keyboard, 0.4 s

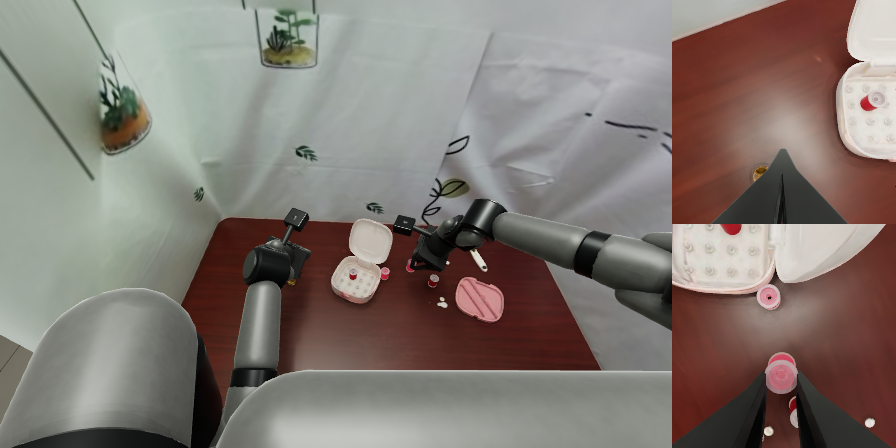R 198 612 451, -33 93 16, 43 0 90, 20. L -90 592 454, 31 76 57, 88 -1 -47, 0. Base. Camera 697, 0 72 69, 100 0 0

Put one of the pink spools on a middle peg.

R> a38 r2 w2 i1 e16 x6
